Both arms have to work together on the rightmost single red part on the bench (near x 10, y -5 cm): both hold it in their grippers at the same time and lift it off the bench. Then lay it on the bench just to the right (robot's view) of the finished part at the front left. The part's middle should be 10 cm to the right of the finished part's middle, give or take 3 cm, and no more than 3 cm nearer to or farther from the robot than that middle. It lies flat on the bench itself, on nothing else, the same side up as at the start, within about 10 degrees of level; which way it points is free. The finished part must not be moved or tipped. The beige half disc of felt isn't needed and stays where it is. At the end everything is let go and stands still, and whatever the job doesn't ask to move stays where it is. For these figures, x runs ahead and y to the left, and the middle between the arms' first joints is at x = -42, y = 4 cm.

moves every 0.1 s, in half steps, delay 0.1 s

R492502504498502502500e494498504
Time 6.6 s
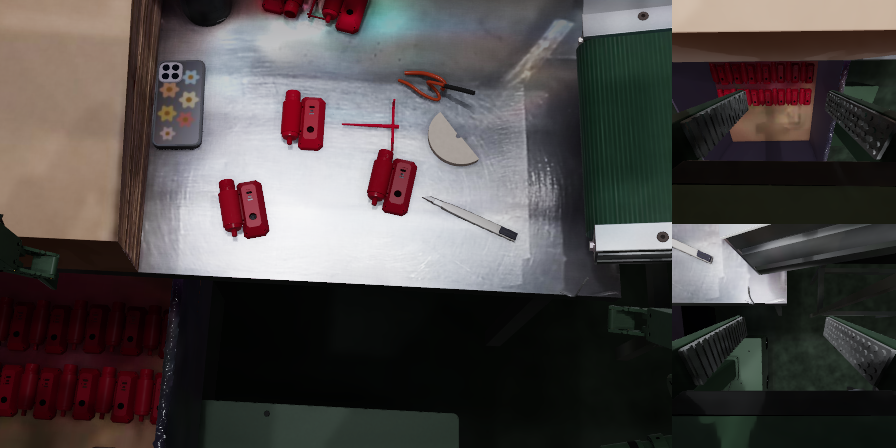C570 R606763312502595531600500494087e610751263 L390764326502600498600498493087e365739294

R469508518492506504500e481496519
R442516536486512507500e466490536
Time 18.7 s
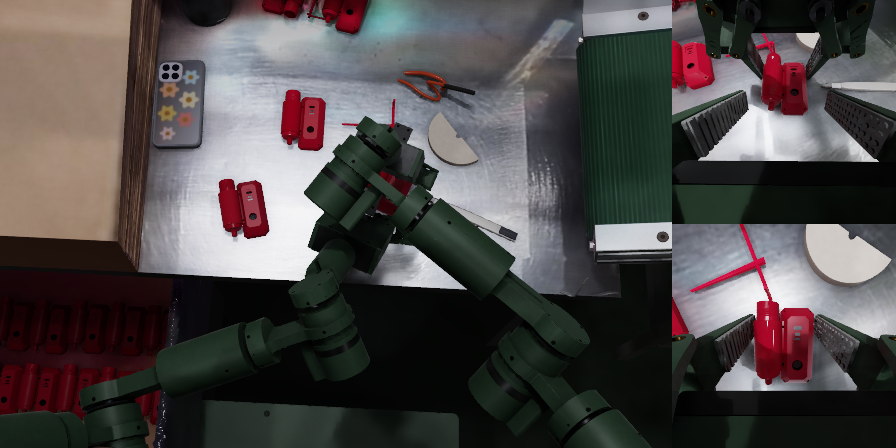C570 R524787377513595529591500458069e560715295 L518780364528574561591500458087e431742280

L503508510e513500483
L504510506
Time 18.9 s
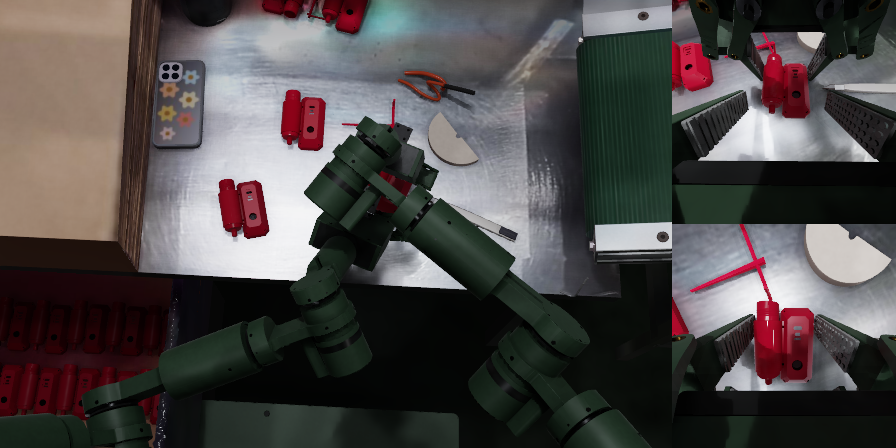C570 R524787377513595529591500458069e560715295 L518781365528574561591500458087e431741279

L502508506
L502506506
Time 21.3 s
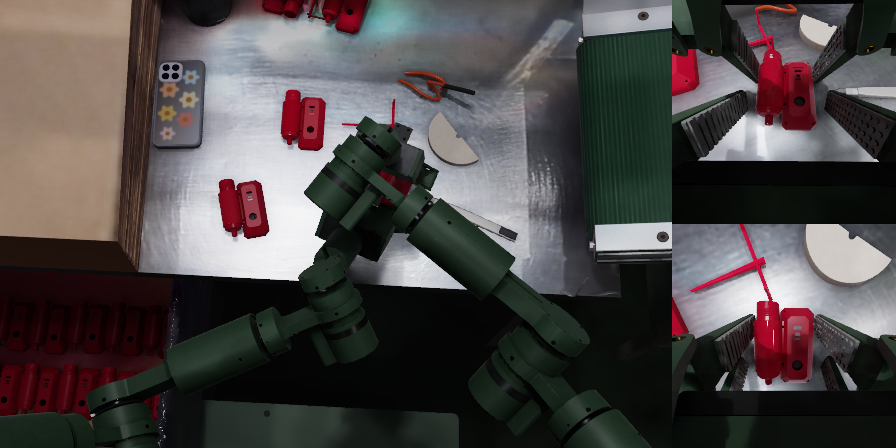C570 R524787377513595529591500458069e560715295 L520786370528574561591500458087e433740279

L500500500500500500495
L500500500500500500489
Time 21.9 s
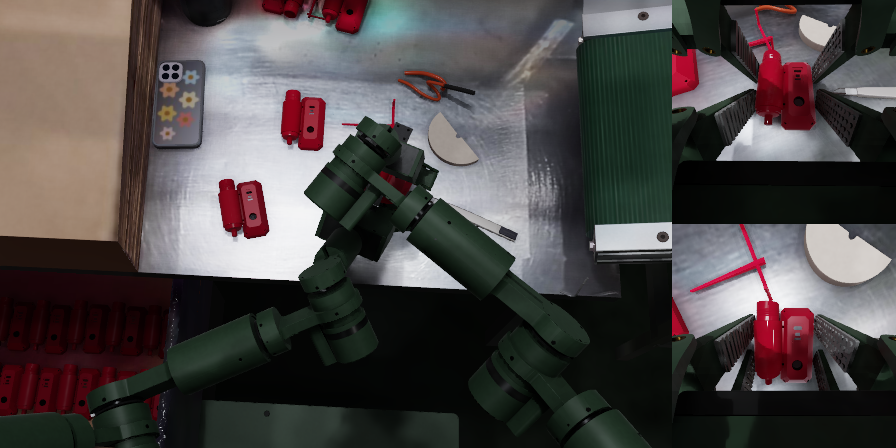C570 R524787377513595529591500458069e560715295 L520786370528574561591500458069e433740279

L500500500500500500489
L500500500500500500495
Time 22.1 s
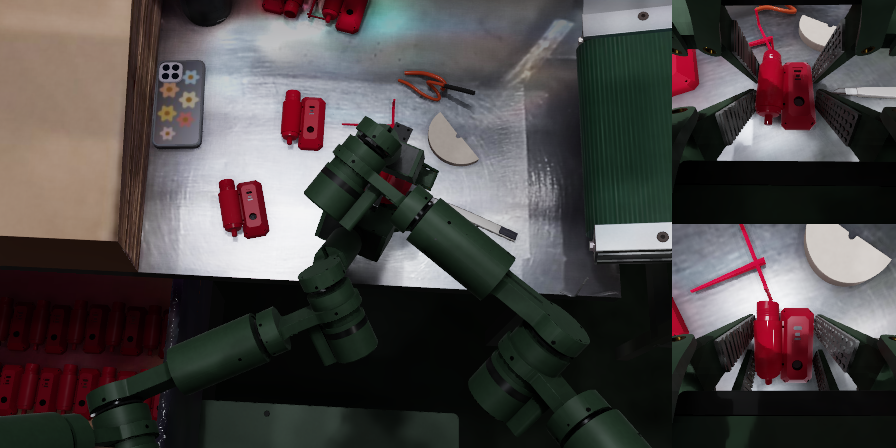C570 R524787377513595529591500458069e560715295 L520786370528574561591500458069e433740279

L500500500500500500495
R500488500 L500488500500500500495
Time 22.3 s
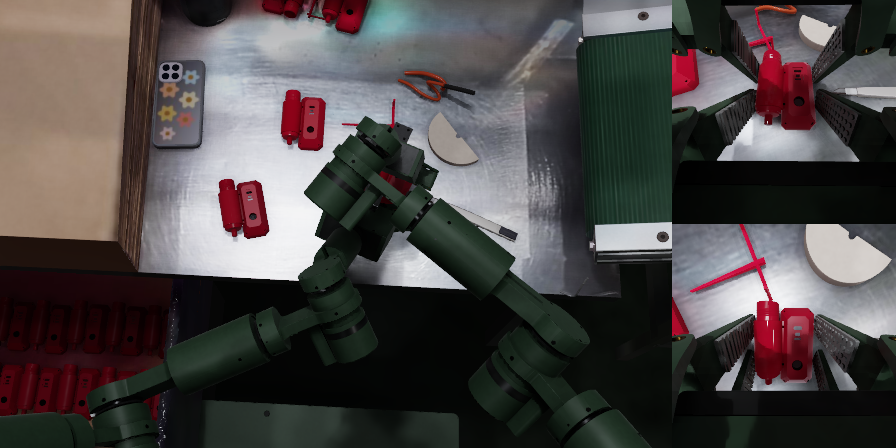C570 R524787377513595529591500458069e560715295 L520786370528574561591500458069e433740279

R498476500 L498476498500500500505
R498478500 L500478500
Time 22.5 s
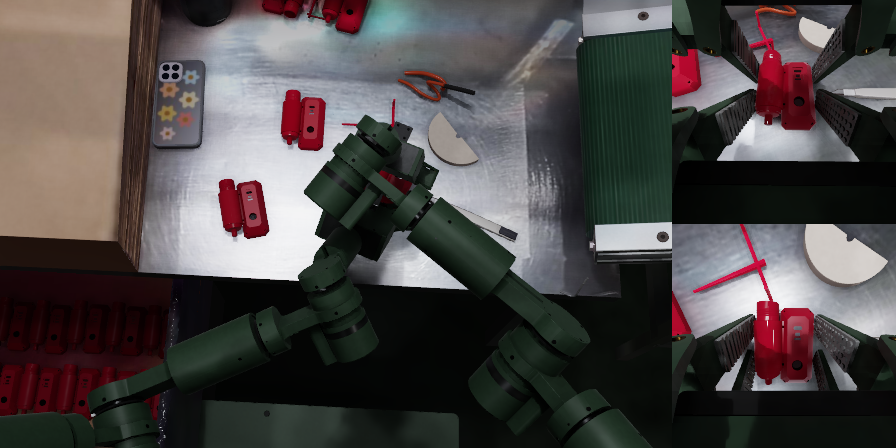C570 R524786377513595528591500458069e560715295 L520784369528574561591500458069e434740279

R498478500 L500478500
R498474500 L498474500
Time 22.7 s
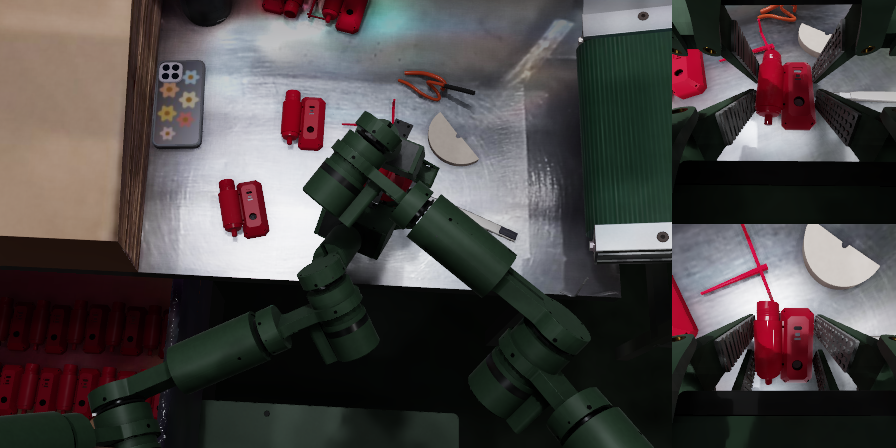C570 R524783377513595528591500458069e560714296 L520782369528574561591500458069e434739279

R498480500 L498480500
R496480500 L496480498
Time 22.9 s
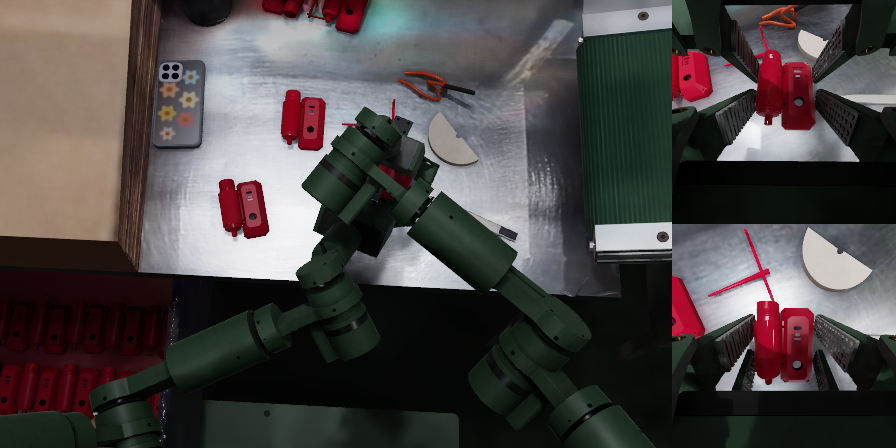C570 R523781377513595528591500458069e559713296 L519779369528574561591500458069e434739279

R492474498 L494474498
R494480498 L494480498
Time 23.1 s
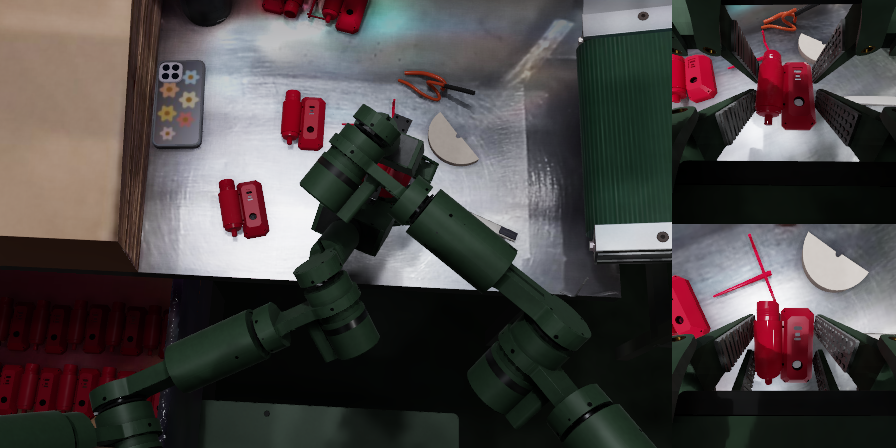C570 R523778377513595528591500458069e559712297 L519777369528574561591500458069e434739279

R492480498 L492482496
R488478497 L488478495
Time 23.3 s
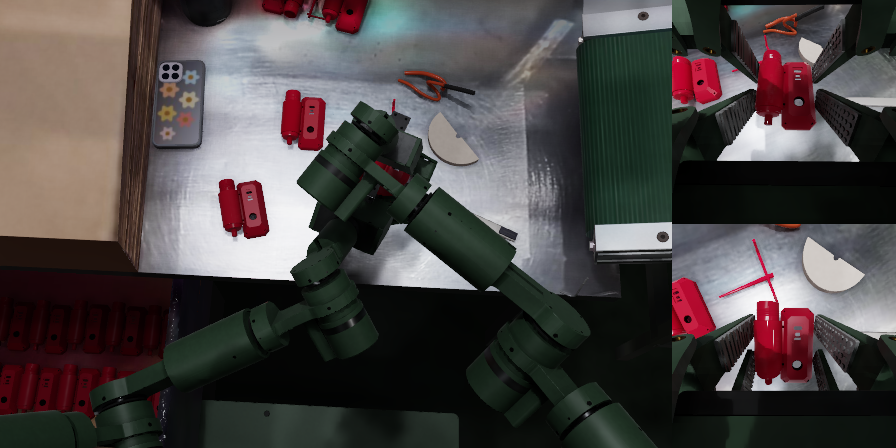C570 R522776376513595528591500458069e559711297 L518775369528574561591500458069e434739279

R492482498 L492482496
R496492500e504490508 L498492500e493500510
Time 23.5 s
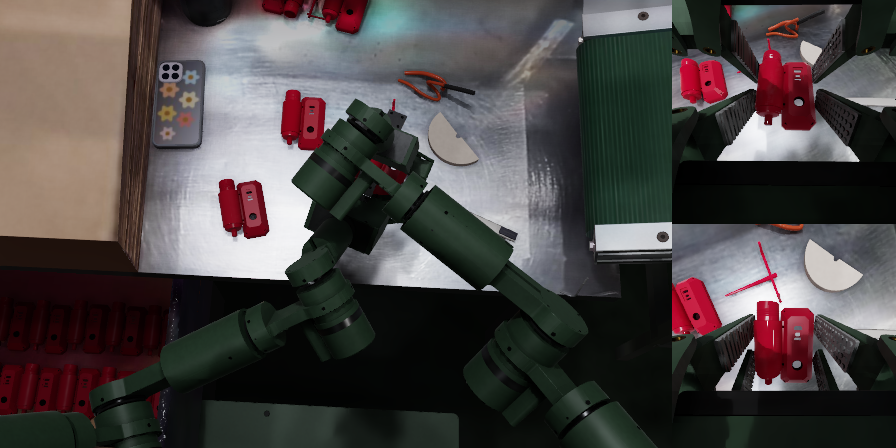C570 R520774376513595528591500459069e558710297 L516773368528574561591500458069e434739280

Re506492506 Le493500510
hold
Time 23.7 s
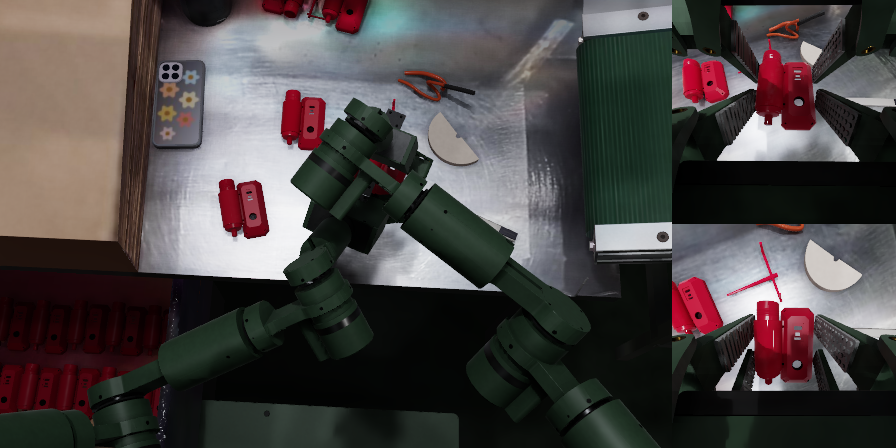C570 R520774376513595528591500459069e558709298 L516772368528575561591500459069e434739280

hold
hold
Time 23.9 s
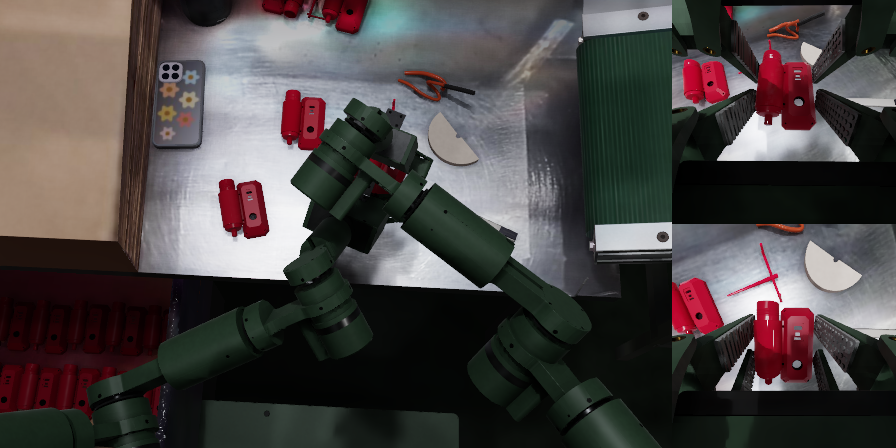C570 R520774376513595528591500459069e558709298 L516772368528574561591500458069e433739281

hold
hold
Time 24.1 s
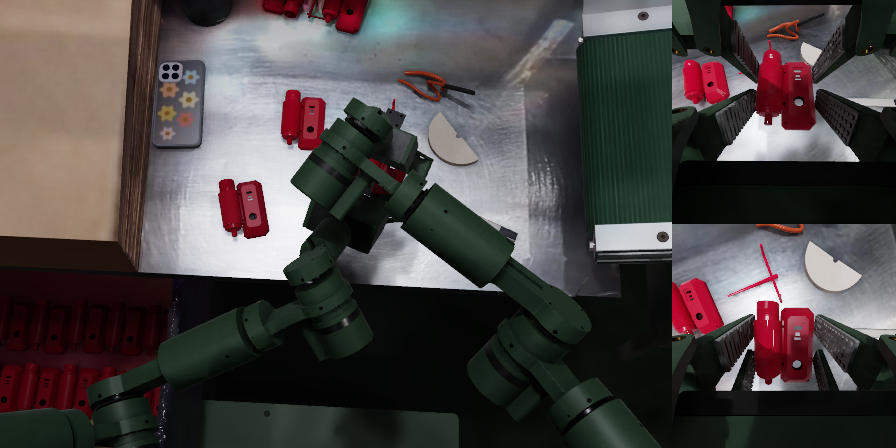C570 R520774376513595528591500458069e558709298 L516772368528574561591500458069e433739281

R500500500500500500517
R500500500500500500517
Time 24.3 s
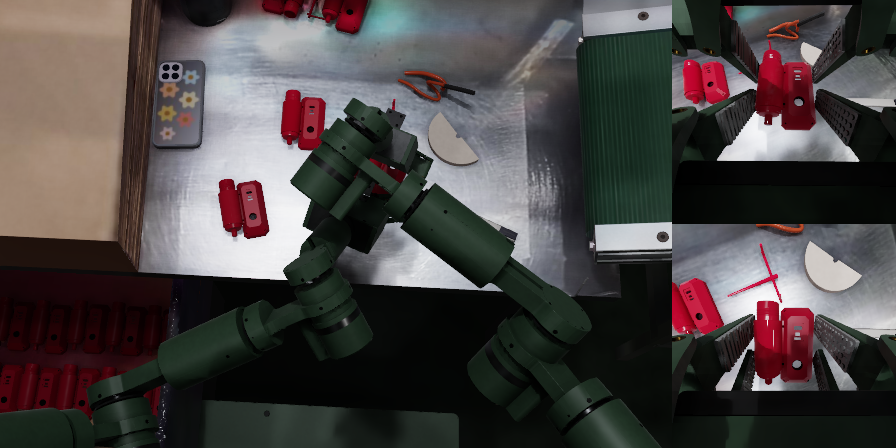C570 R520774376513595528591500458070e558709298 L516772368528574561591500458069e433739281

R500500500500500500514
R500500500500500500505
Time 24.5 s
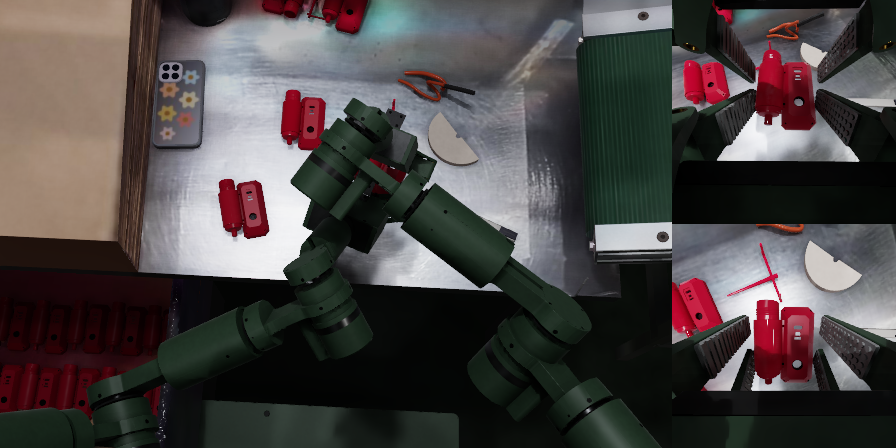C570 R520774376513595528591500458082e558709298 L516772368528574561591500458069e433739281

hold
hold
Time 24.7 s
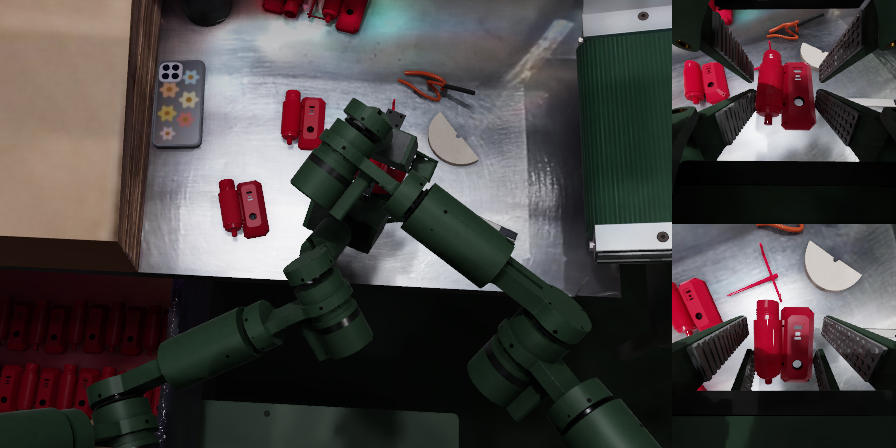C570 R520774376513595528591500458084e558709298 L516772368528574561591500458069e433739281

hold
R502490502 L491500491
R506480506 L485500481
R506478506 L483502479
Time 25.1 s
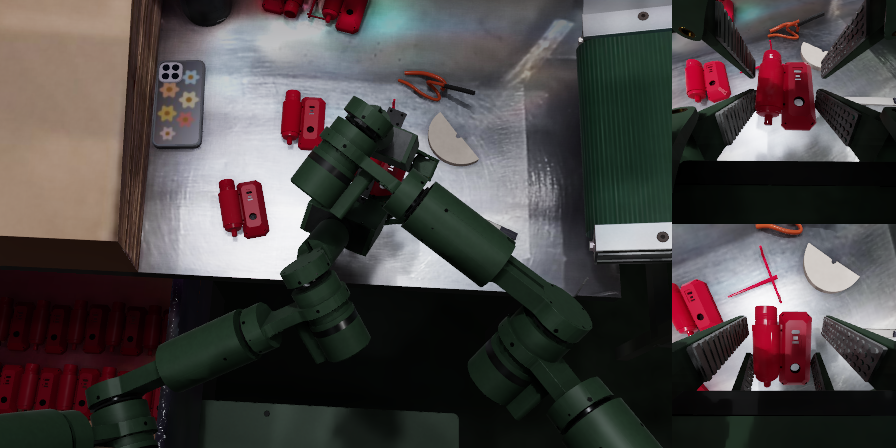C570 R520773376513595528591500458084e558708298 L515772368528574561591500458069e433740280

R502484504 L487502485
R506486504500498500500 L485502487
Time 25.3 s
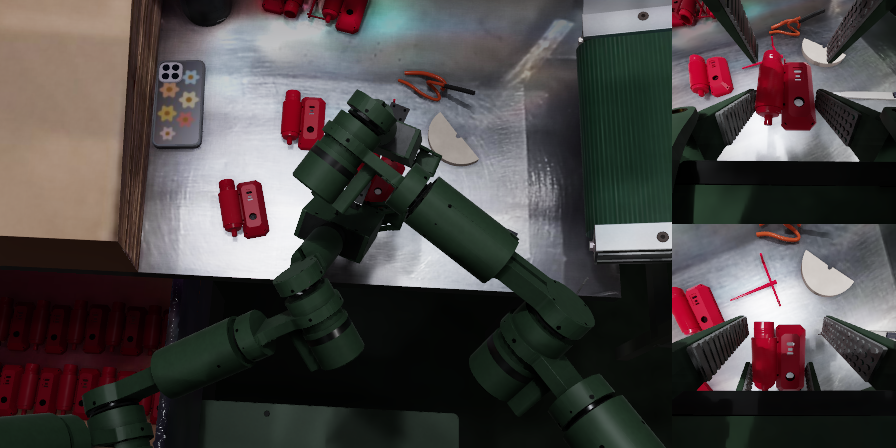C570 R521770377513595528591500458084e559707299 L513772365528574561591500458069e431742279

R512484503502496500500 L479502487
R512482503502494500500 L477504487
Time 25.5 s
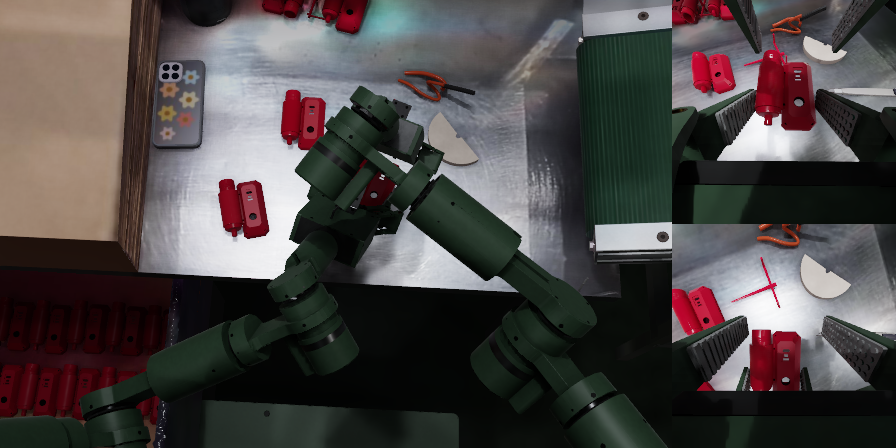C570 R522768377513595529591500459084e560707299 L511772363528574561591500458069e430743278

R508488502 L483502489
R512492499502498498500 L481504491500494500500e503510476
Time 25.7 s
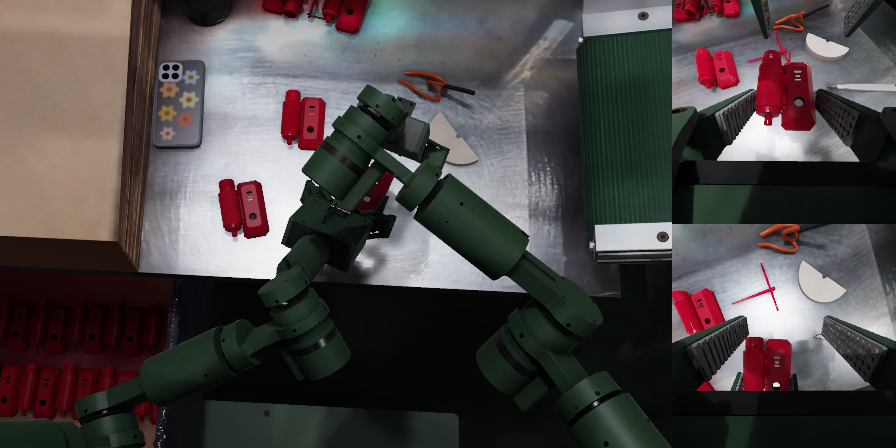C570 R523767377512595529592500461084e562708300 L509772362528574561591500458069e429744276

R518490499504496498500 L475504491500488500500e508508469
R520492499504496500500 L475506489500486500500
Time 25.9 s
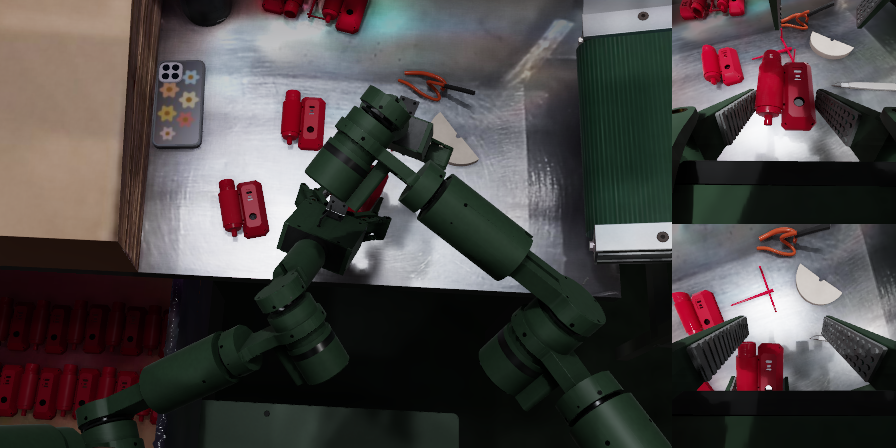C570 R525765377513594531592500462084e563709300 L507772361526574562592500461069e429745274

R514496497 L484504493500490500500
R514498495500496500500 L482506493498490500500
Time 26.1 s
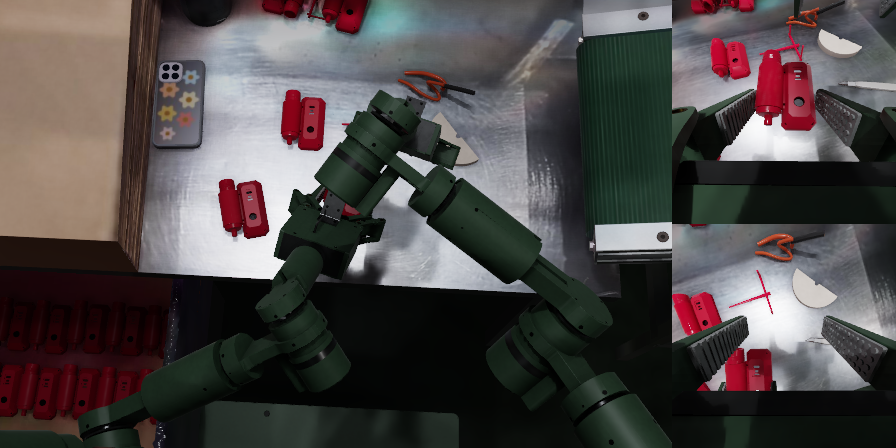C570 R527765377512594532593500463084e565711300 L504773361523574563594500466069e429746272

R520498495502494498500 L476508493500486500500
R522498495 L476508493500486500500
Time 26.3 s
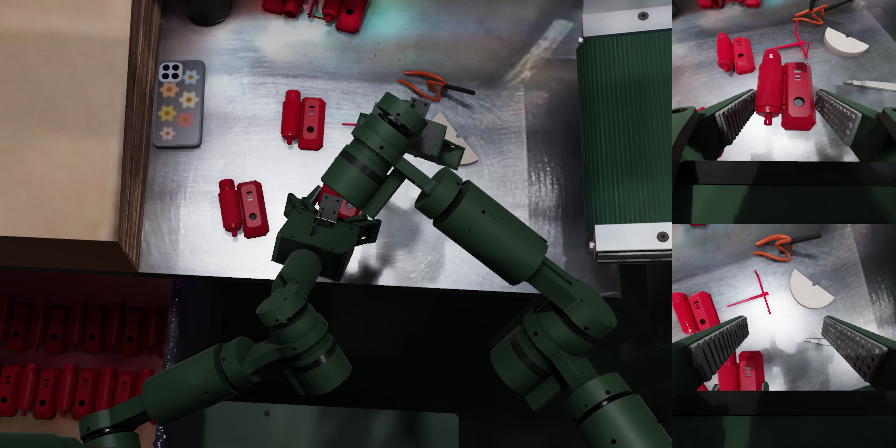C570 R529764376512594532594500465084e567712300 L502773360520574564595500470069e429746271

R516500497502496500500 L482508495500490500500
R516500497 L484508497500490498500e507504476
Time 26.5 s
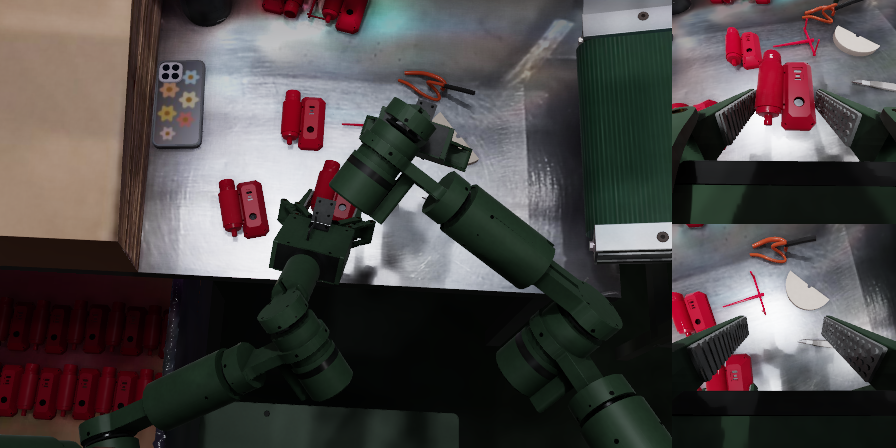C570 R531764376512593533594500466084e569714300 L499774359516574565597500475069e429747269

R520502493502496498500e507524490 L480512495500488500500e508504473
R518502493e505526488 L480516493498488500500
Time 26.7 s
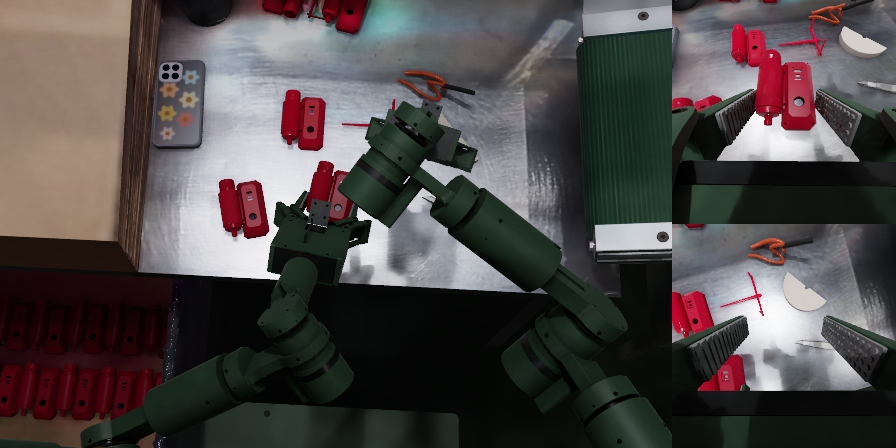C570 R533764375512593534594500467084e571716300 L497775359514574566598500479069e430747267

R514502493502496500500 L482512497500490500500
R514502495 L486512497500492500500
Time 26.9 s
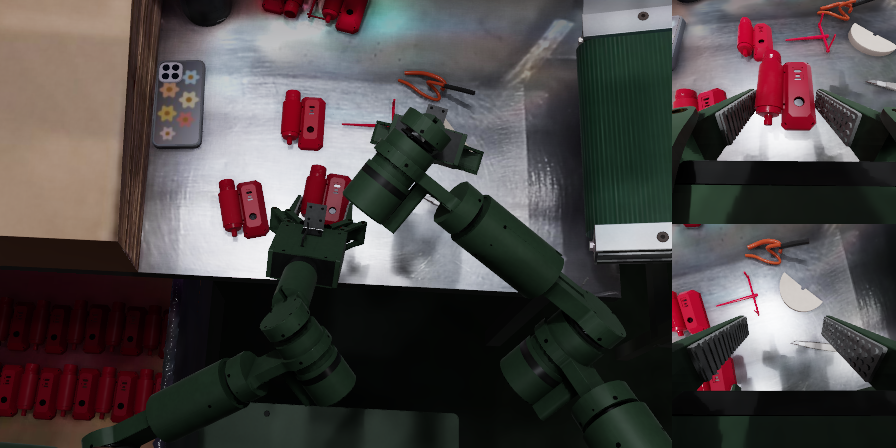C570 R534764375512593535595500469084e571718298 L495777359511574566599500483069e430748265

R514504493 L490514497500492500500
R512502495502498500500 L490514499500492500500
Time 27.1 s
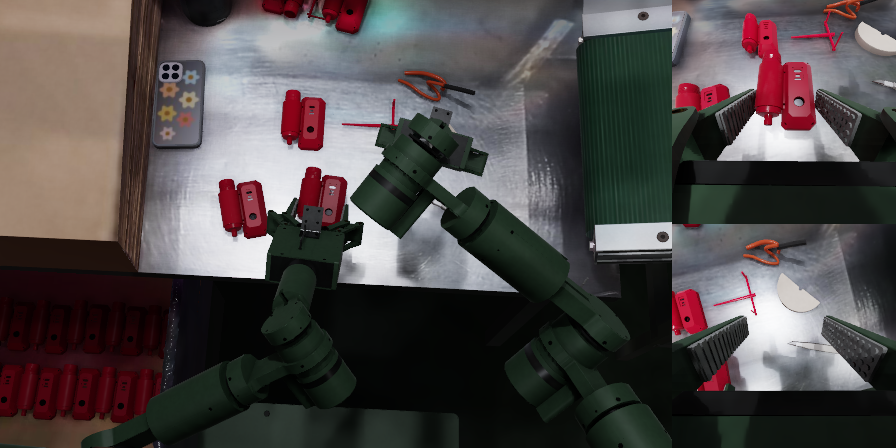C570 R536764374512593536595500469084e573720298 L494778358509574567599500486069e430748265

R510502495 L490512499500492500500
R510502495500496500500e497516488 L492510498500492500500e509498485
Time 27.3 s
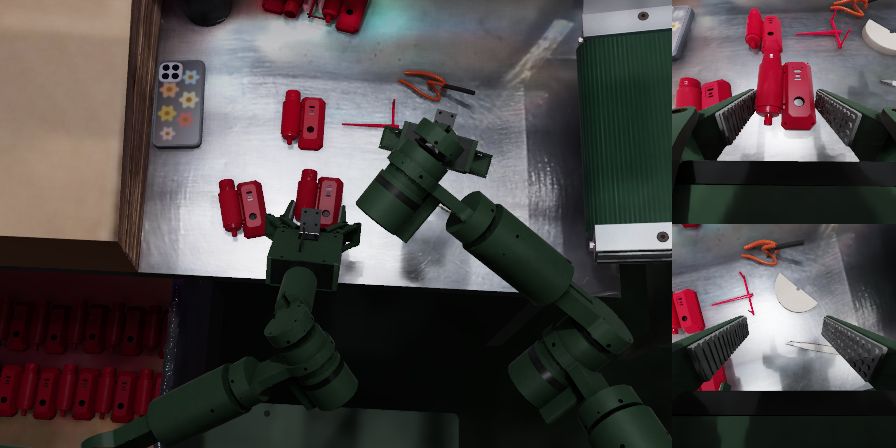C570 R537764373511592537595500470084e574721297 L493779358507574567599500490069e430748264

R510502497e495516488 L494510498498494500500e509498485
R504502496 L494508498
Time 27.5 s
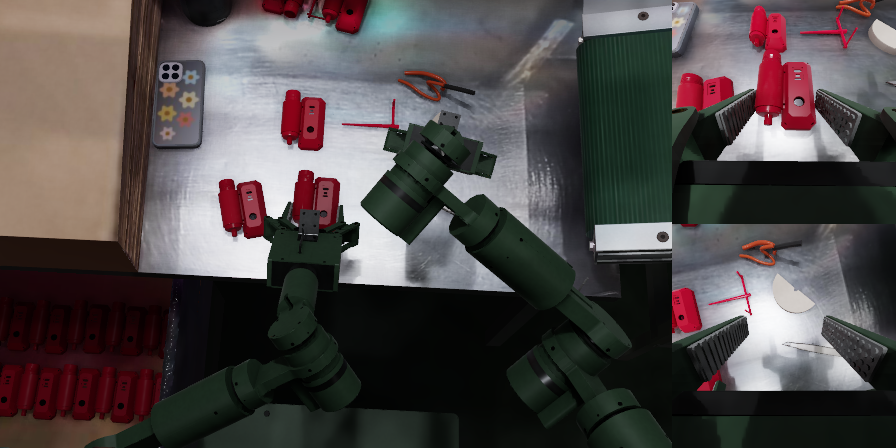C570 R538765373511592537596500471084e574723296 L492780358505574567600500492069e431748263

R504500496 L496506500
R508502498 L498510500
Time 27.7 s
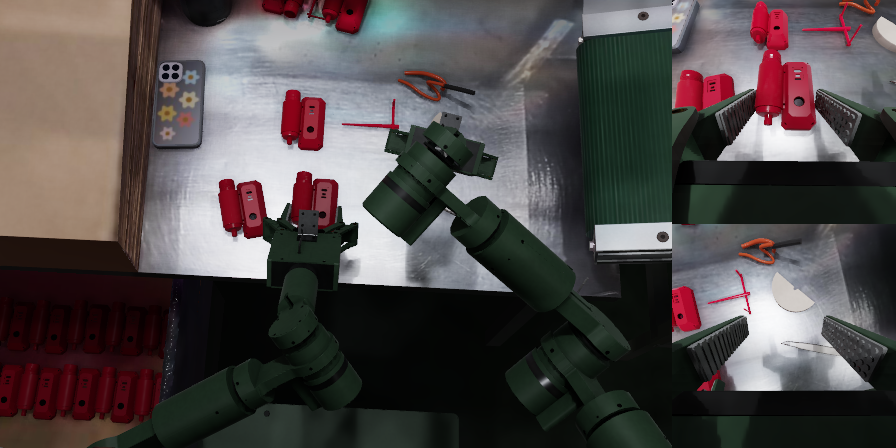C570 R539765373511592537596500471084e574724296 L491781358505574567600500493069e431748262

R508502498 L498510498
R506502498 L498508498
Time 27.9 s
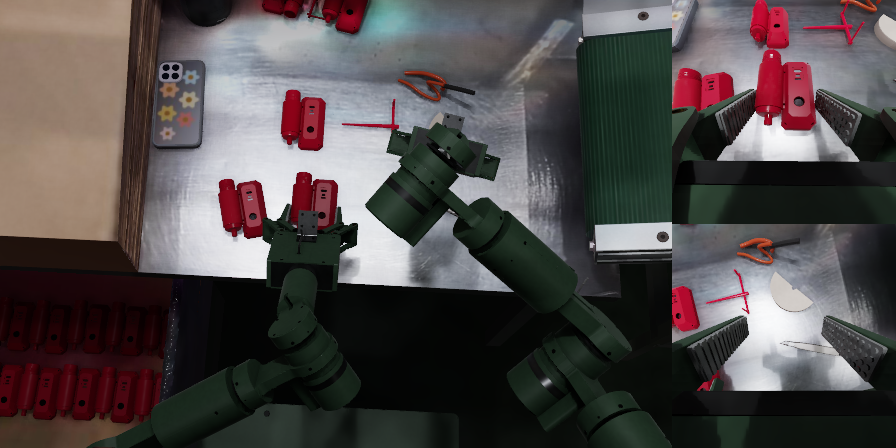C570 R540765372511592537596500471084e575724295 L491782358505575567600500493069e431748262

R504502498 L498506500
R504500498 L498506500
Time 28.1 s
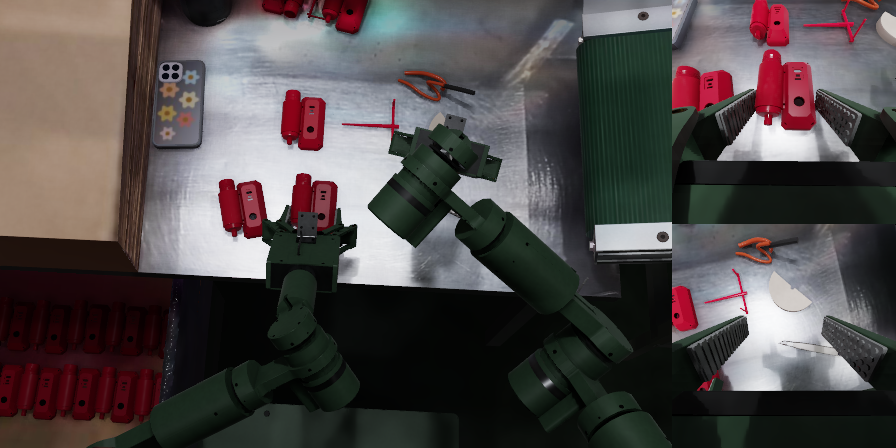C570 R540765372511592537596500471084e575724295 L491783358505575567600500493069e430749262

R504500498e491508491 L498506500
R504502498e491510491 L498506500
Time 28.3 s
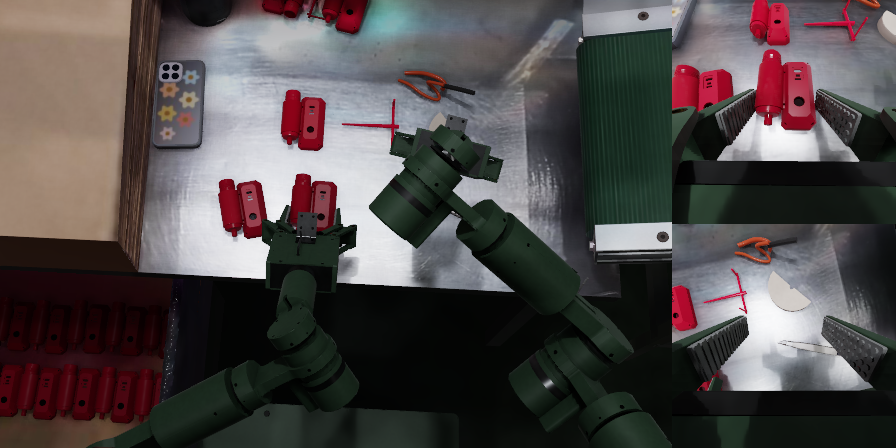C570 R541765372511592537596500471084e575725295 L491783358505574567600500493069e430749262

R502502498 L500506498e503500488
R504500500 L500506498e505500488
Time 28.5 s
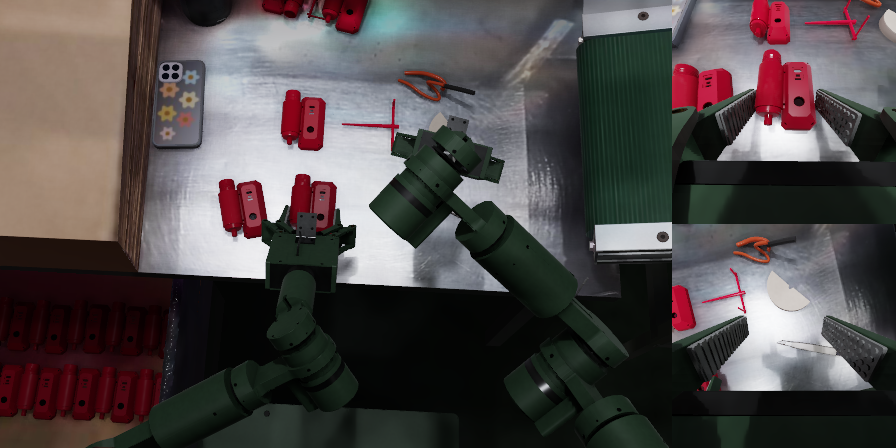C570 R541765372511592537596500471084e574726294 L491784358505574567600500493069e430749261

R504500498 L498506498
L498504500
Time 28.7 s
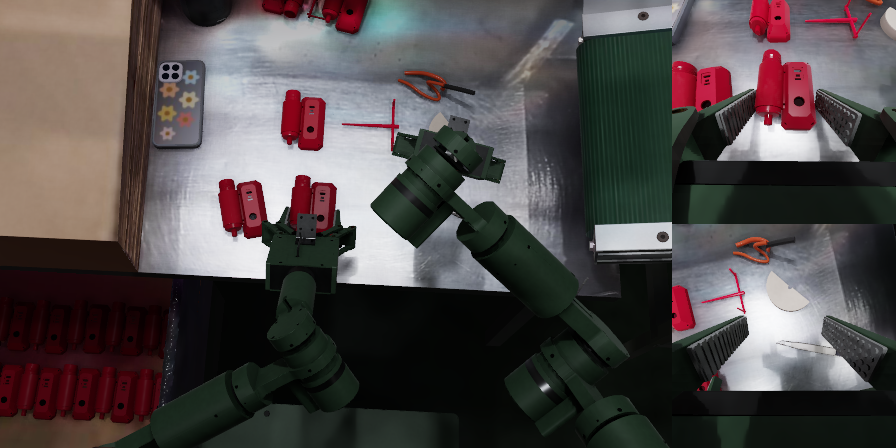C570 R541765372511592537596500471084e574726294 L491784358505575567600500493069e430749260

R504502500 L498506500
R504502498 L500506500
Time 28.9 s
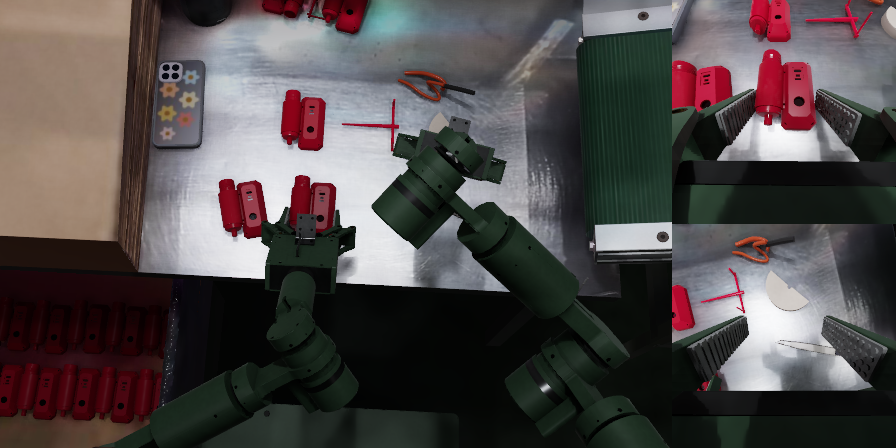C570 R542765371511592537596500471084e575726294 L490785358505574567600500493069e430749260

R504500498 L500506500
L498504500
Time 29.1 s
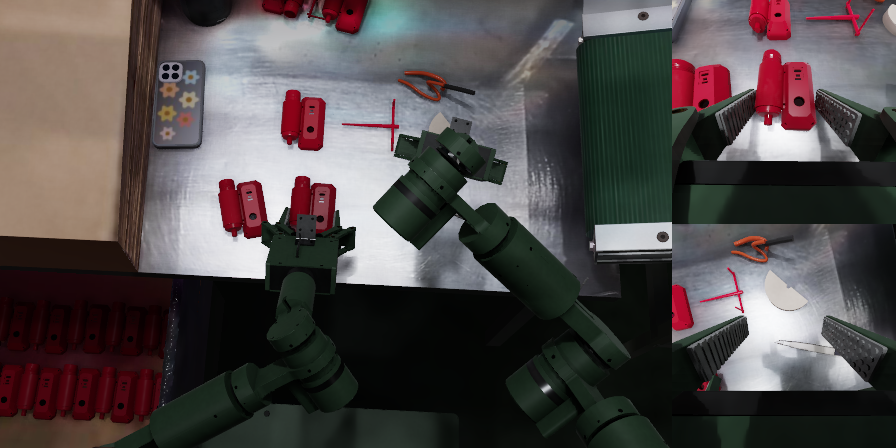C570 R542765371511592537596500471084e575726294 L490785358505575567600500493069e430749260

R502502500e492508492 L498504498
R502502498e492508492
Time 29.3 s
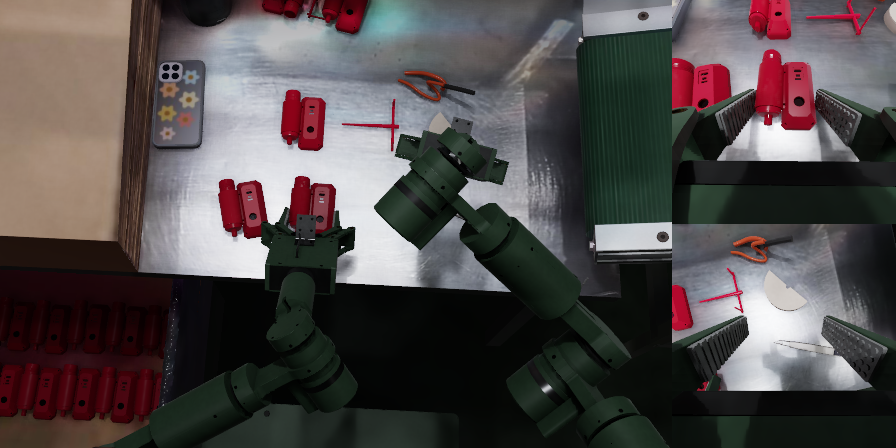C570 R542765371511592537596500471084e575727294 L490786358505575567600500493069e430749260

hold
hold
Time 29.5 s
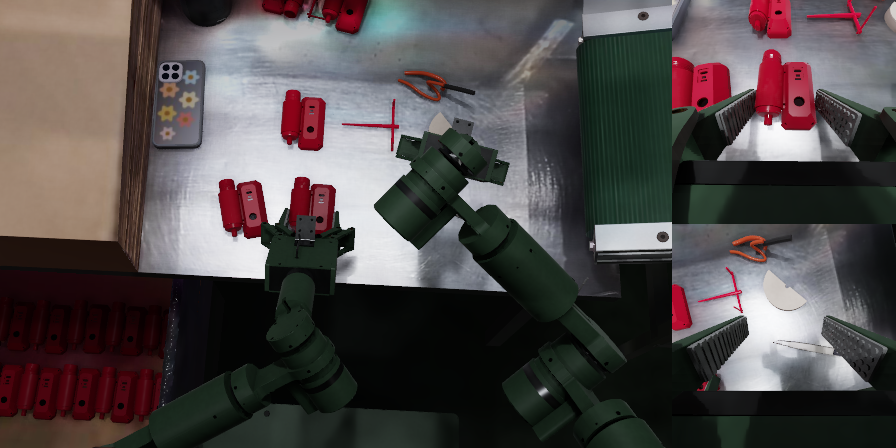C570 R543765371511592537596500471084e574727293 L490786358505575567600500493069e430749260

hold
L500500500500498500514
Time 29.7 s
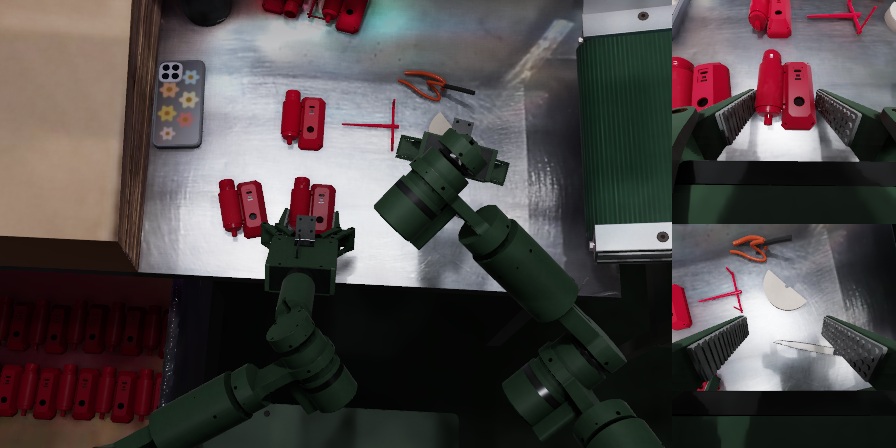C570 R543765371511592537596500471084e574727293 L490786358505575567600500493069e430749260

L500500500500498500512
L500500500500500500509
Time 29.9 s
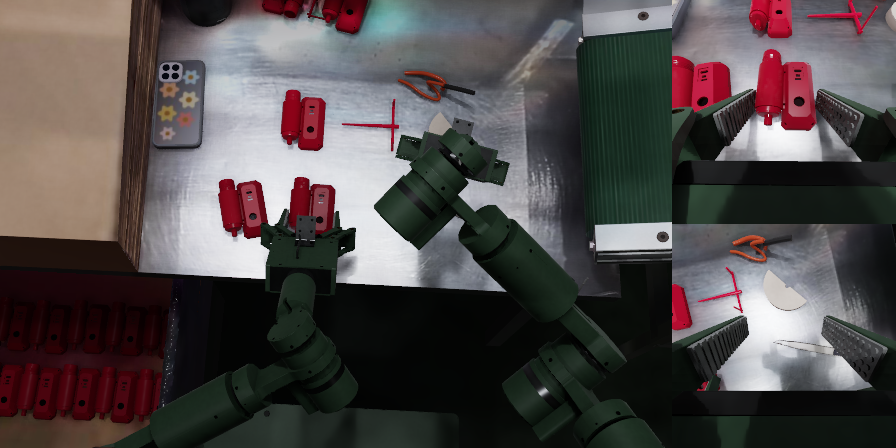C570 R543766371511592537596500471084e574727293 L490786358504575567600500494074e430749260

hold
hold
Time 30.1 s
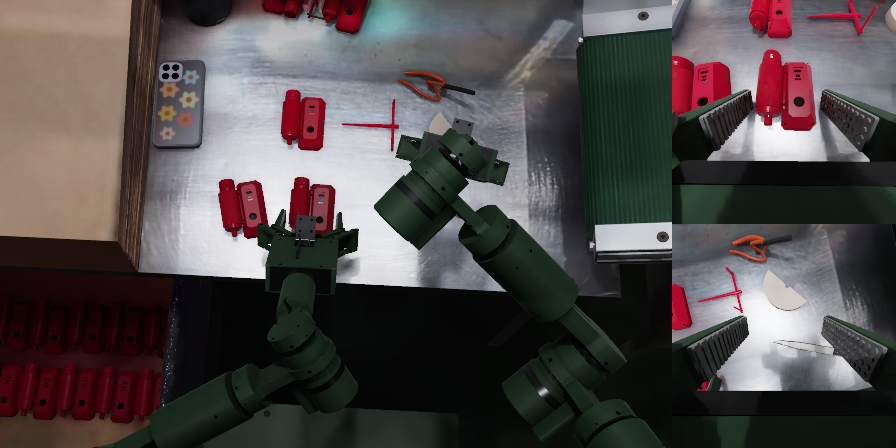C570 R543766371511592537596500471084e574727293 L490786358504575567600500494079e430749260

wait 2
L500488498498500500500
L500476496494500500500
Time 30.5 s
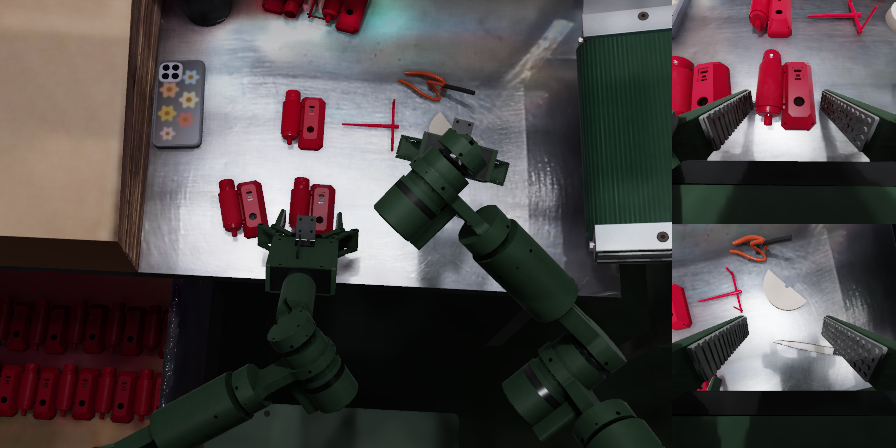C570 R543766371511592537596500471084e574727293 L490785358504575566600500494079e430749260

L502472496492500500500
L502472496490500501500
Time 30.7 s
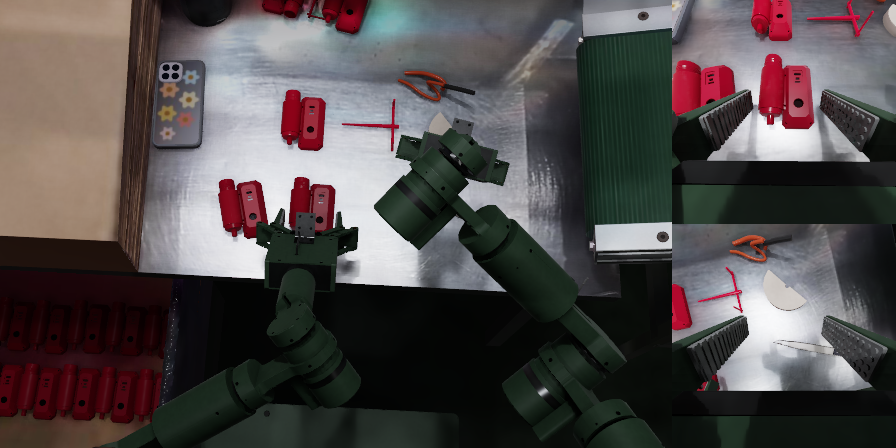C570 R543766371511592537596500471084e574727293 L490783357504577564600501494079e432748261

L502484500
L502484500496500498500e501494522
